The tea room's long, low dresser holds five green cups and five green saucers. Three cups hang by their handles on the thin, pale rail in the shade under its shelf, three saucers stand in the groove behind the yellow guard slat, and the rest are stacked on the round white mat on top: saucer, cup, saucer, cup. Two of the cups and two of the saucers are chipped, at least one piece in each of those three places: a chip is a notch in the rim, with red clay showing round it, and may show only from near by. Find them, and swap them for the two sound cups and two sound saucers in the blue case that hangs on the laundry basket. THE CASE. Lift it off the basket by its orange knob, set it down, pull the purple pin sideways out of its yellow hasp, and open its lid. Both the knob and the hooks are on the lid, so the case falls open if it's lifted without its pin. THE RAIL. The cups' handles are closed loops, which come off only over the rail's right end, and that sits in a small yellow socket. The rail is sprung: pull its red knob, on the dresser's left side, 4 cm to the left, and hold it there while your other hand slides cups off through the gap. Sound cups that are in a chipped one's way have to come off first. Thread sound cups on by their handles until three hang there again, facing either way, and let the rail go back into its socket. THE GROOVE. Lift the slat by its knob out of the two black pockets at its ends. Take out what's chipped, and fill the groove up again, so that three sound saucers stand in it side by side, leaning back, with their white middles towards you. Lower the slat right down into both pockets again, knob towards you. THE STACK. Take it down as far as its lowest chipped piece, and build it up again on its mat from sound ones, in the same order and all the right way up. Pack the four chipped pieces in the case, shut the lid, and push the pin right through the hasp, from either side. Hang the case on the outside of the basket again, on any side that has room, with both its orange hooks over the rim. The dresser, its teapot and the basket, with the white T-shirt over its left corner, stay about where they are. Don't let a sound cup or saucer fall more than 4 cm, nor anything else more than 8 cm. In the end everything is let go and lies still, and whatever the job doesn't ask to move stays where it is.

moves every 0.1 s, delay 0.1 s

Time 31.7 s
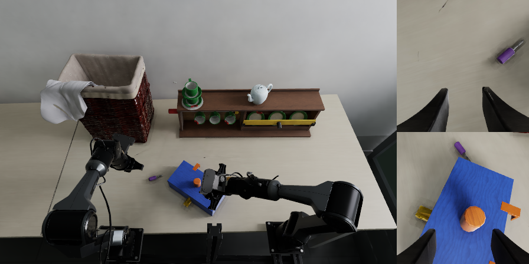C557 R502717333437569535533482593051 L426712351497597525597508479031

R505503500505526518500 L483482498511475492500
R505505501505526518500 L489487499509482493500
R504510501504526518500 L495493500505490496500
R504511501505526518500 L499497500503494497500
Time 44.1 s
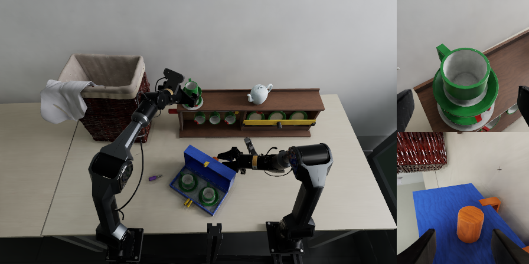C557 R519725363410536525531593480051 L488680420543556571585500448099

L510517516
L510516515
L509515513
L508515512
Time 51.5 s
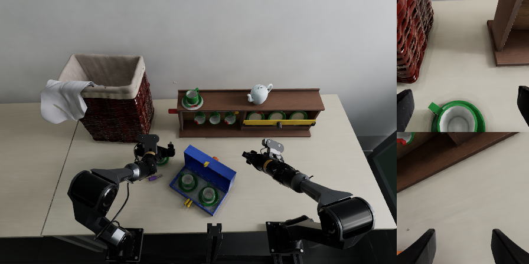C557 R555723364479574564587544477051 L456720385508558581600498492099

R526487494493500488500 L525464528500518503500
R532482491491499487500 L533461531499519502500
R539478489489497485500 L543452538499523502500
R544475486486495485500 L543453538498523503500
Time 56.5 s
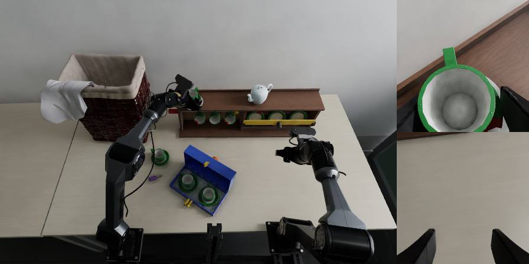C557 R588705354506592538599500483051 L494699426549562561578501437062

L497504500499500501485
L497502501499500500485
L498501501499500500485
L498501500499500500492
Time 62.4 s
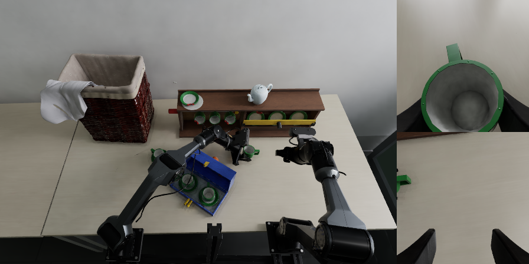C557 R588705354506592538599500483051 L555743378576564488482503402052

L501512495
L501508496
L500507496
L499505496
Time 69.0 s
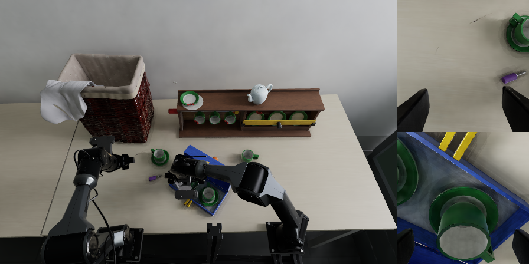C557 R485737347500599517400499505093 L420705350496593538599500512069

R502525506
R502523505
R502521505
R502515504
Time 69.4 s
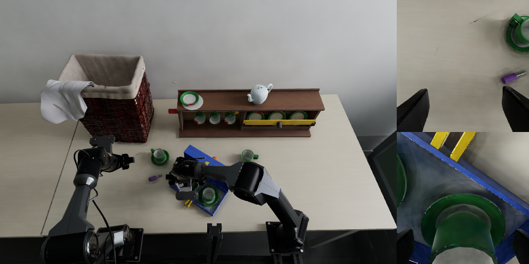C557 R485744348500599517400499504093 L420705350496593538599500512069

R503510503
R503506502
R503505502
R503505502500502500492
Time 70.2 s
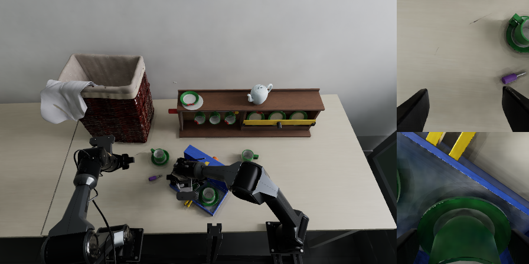C557 R486746349500599517400499505084 L420705350496593538599500512069

R501502500500500500492
R501502500500500499492
R501502500500500499492
hold
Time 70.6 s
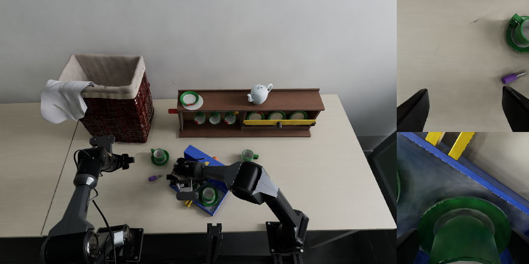C557 R486746349500599517400499505083 L420705350496593538599500512069

R501502500
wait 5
R501490500
R501479499
R500468492500502501490
R499459485501505502490
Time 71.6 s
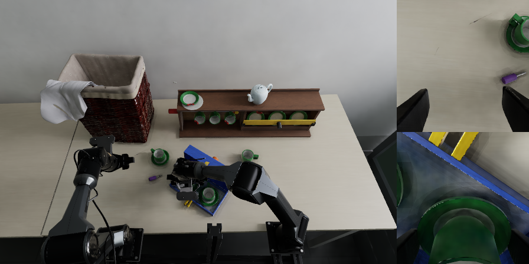C557 R487746349502599517400501506083 L420705350496593538599500512069

R499452477501509504490
R503452470501511505490
R512457467500513504490
R519461467500513503490
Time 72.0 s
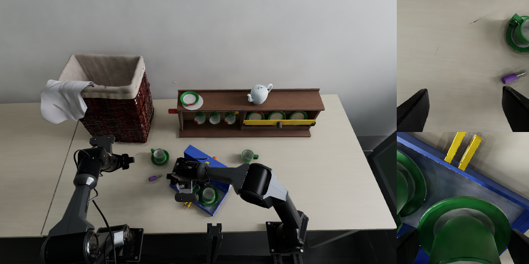C557 R489735343502598518401499515083 L420705350496593538599500512069

R528466465499515502490
R536470462499517502490
R545476460499519502490
R550481460499520502490
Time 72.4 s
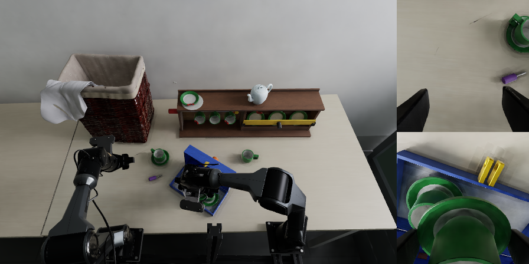C557 R499727332505598517405499531083 L420705350496593538599500512069

R553485463498520502490
R554487465498520502490
R557490470499522503490
R560493475499523503490
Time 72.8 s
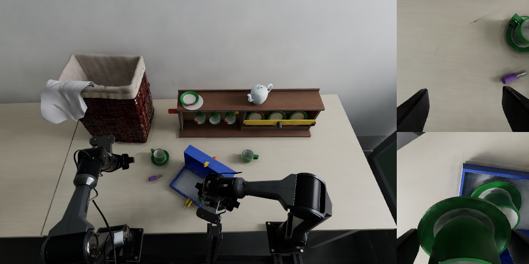C557 R519724322509598516414500551083 L420705350496593538599500512069

R561497486499525503490
R561500495499527503490
R559504507499528503490
R556507516500529503490
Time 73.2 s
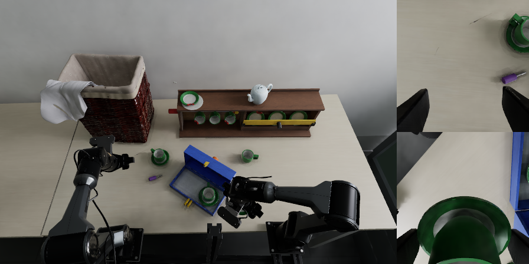C557 R541725319514598512432500573083 L420705350496593538599500512069

R551511525501529503490
R548514530501528503490
R544517537502527503490
R543520540503526502490
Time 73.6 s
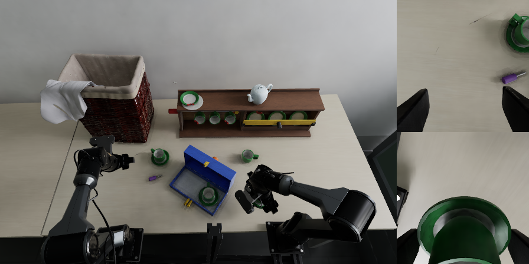C557 R561730326517598505463502593083 L420705350496593538599500512069

R537524541503526502490
R533526541503526502490
R523524533503520502490
R514521528503515502490
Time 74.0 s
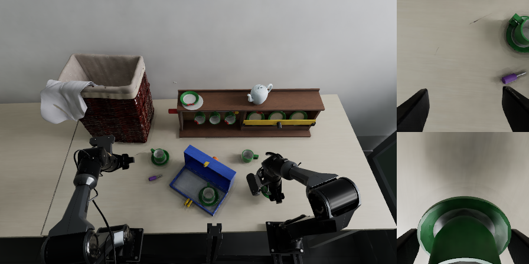C557 R574740337518598500492502600083 L420705350496593538599500512069

R505516520503509501490
R500513514504504501490
R498510511504502501490
R498508508504501501490
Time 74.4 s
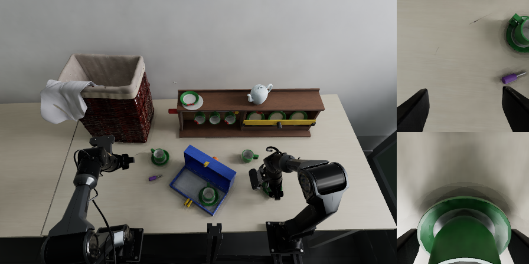C557 R576747342517598499502501600083 L420705350496593538599500512069

R498504505
R498502503
R498502502
R498502501
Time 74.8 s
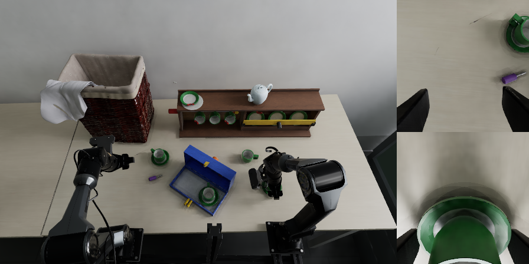C557 R577748343517598500503500600083 L420705350496593538599500512069

R498502501
R498502501
R498502501
R498502502
R498502501
R498502501
R498502501
R498502501
R498502501
R498502502500500501515 L510497510501503499500
R498502501500500501515 L520494520503506498500
R496489501501500501510 L536489536506509497513
R494474502 L548486548509512496513
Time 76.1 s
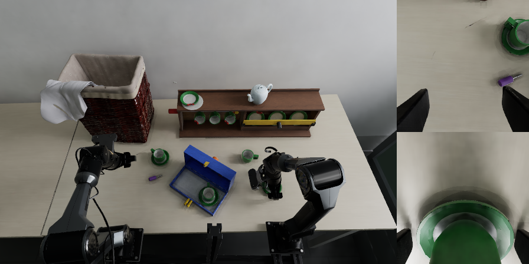C557 R576749343517599500502500600097 L423704354497592539600499508073

R492464501 L556484554510512496506
R491458502 L559483555511512496500
R491464502 L561483555511512496510
R492470501 L560483554511513497510
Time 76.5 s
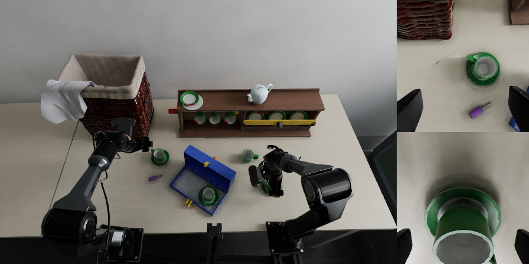C557 R575740343518598501503499600097 L440699371507587549600495494084

R494481501 L560484554512513498505
R495487501 L560484554513512498500
R495491502 L559484556513512498508
R495492502 L558484556514512498508
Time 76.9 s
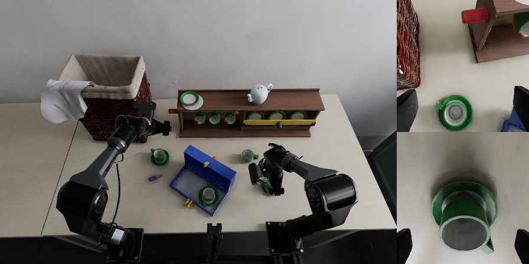C557 R575736342518598500503499600097 L459695389516580558598495480093

R495492503 L554486556514512499500
R495492503 L551488554514512499500
R496494502 L543491548512511500500
R498496501 L537494541511509500500
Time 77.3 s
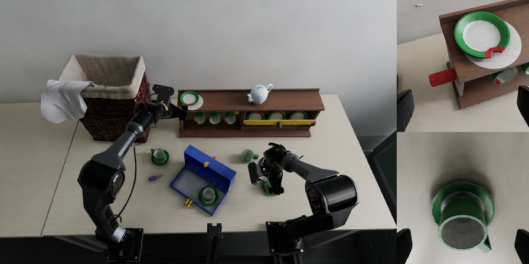C557 R574734343517599501503499600097 L475691408525570567595497468099

L528496529508507499500
L522497520506506499500
L515498510503504499500
L511497505502503499500
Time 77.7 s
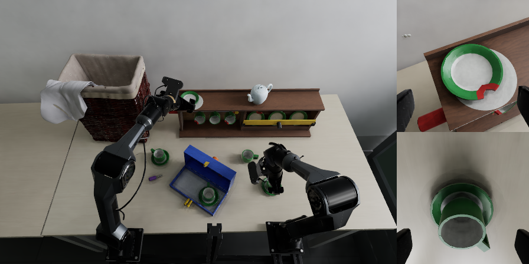C557 R574734343517599501503499600097 L482691418529565570592501461099

L509497502
L508497501
L507498500
L507498500
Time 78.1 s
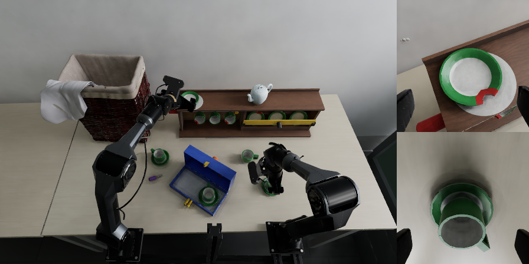C557 R574734343517599501503498600097 L482691419530564571592501460099

L506499500
L504499500
L502500500
hold
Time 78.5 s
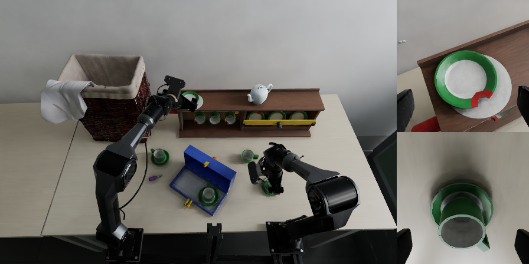C557 R574734343517599501503498600097 L484690419531564571591501459099

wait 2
L503506506
L506512512
L508517516
L508518517
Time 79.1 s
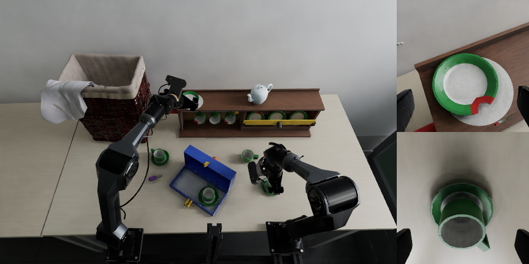C557 R574734343517599501503498600097 L485693422531563571591501459099

L508515516
L507512516
L506510513
L504508511
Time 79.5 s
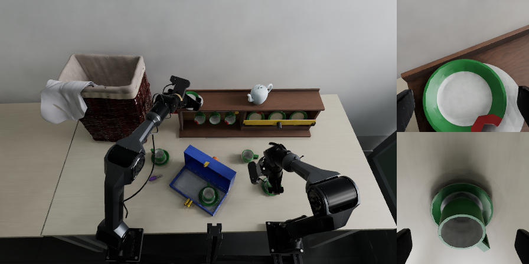C557 R574734343517599501503498600097 L488698427531564570591501459099

L502505506
L500502503
hold
hold
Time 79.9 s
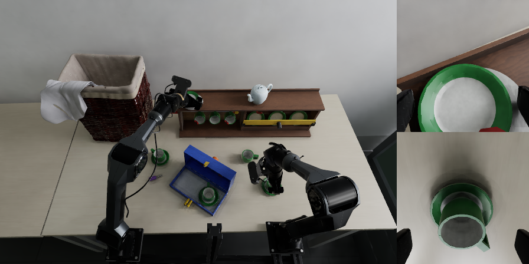C557 R574734343517599501503498600097 L489700429531564570591501459099

hold
L499500500500499500492
L499500500500499500492
L499500500500499500485
L500500500500500500485
L500500500501500501485
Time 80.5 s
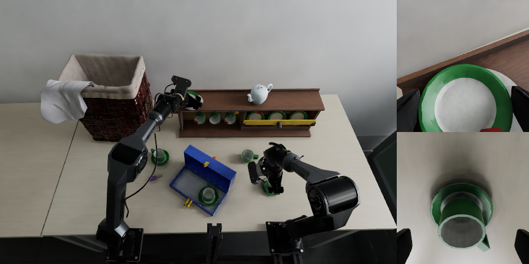C557 R574734343517599501503498600097 L489700429531564571591500459085

L500500500500500501485
L500500500500500500492
L500500500500500500492
L500500500500500500492
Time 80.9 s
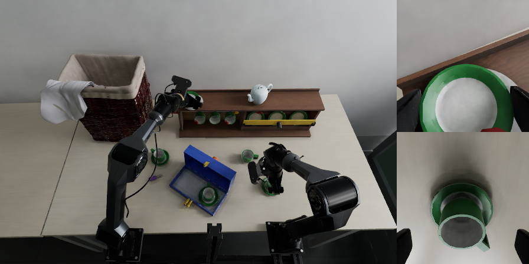C557 R574734343517599501503498600097 L489700430531563571591501459083

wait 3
L499490499
L498479499
L496475486501501499490
L493474474502502498490
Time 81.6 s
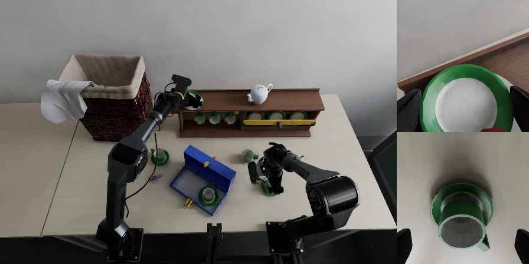C557 R574734343517599501503498600097 L489698429531564571591501459083

L489479456502503497490
L487483445503503496490
L486492437503503496490
L486498433503503496490
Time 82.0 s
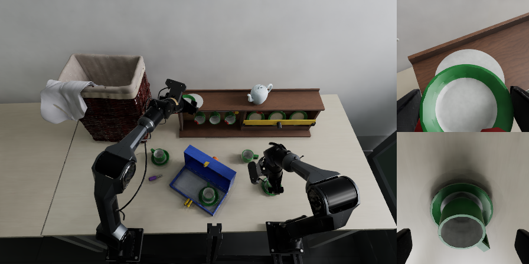C557 R574734343517599501503498600097 L485692414534562571590499457083

L486507431503503496490
L485512430503502496490
L485517430503502496490
L485519431503501496490
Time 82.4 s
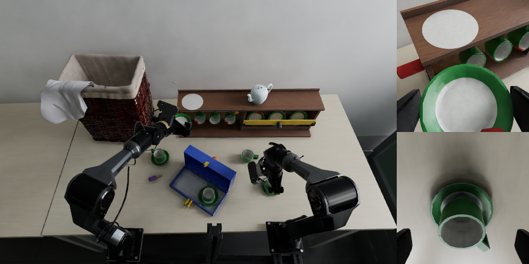C557 R574734343517599501503498600097 L480695390538560570589497454083

L486523433503501497490
L487526434503501497490
L490532438502501497490
L492537442500501498490
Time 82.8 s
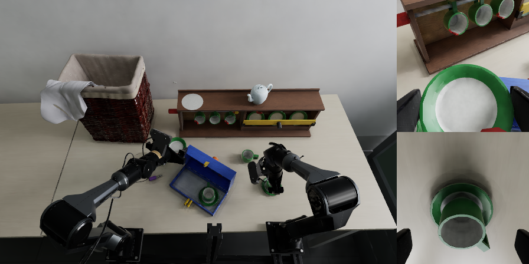C557 R574734343517599501503498600097 L476704366542557570587496451083

L499542455499500500490
L505546466497500502490
L515550480497498504490
L522556488496497505490
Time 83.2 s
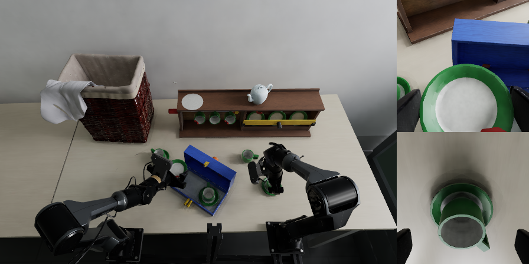C557 R574734343517599501503498600097 L478718350544559568586496449083

L521551495498495505490
L518544499499495504490
L514529503500495502490
L510520504501496501490
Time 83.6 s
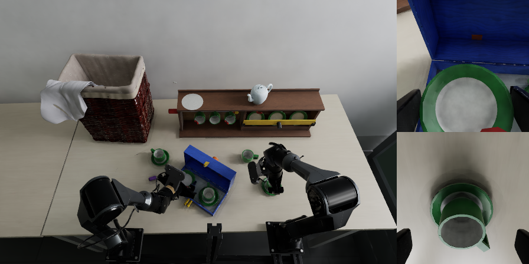C557 R574734343517599501503498600097 L485735348538564567587500451083

L505510503501497500490
L501505502
L499501502
L498501502
